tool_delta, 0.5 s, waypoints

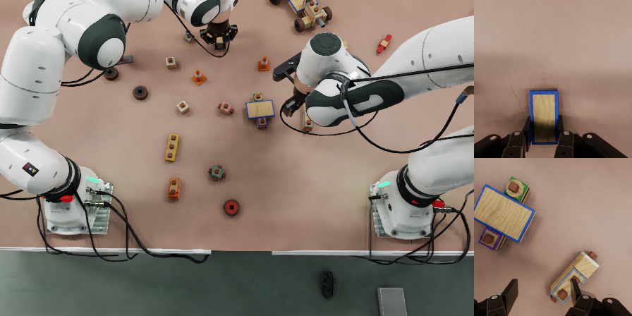R 197 1021 509, -2 100 4, 81 -1 59, 67. L -67 1113 819, 0 100 0, 99 0 16, 31. Camera 1123, 0 95 31, 100 0 0

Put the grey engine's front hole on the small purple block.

R465527495499495574500 L500500500500500500469
